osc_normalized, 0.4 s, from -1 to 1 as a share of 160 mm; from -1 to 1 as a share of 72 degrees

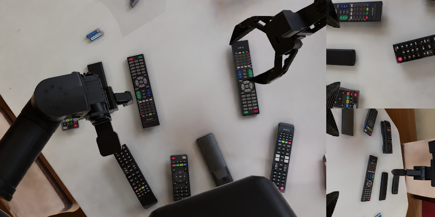R 385 -207 193, -11 77 -63, 99 13 0, 94. L 389 127 77, 5 -1 -100, -2 100 -1, 95. Camera 166 35 1224, 16 -5 -99, -28 -96 0

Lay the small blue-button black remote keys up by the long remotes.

[0.000, 0.000, 0.000, 0.000, 0.000, 0.000, -1.00, 0.229, 0.021, -0.073, 0.000, -0.028, -0.029, -1.00]
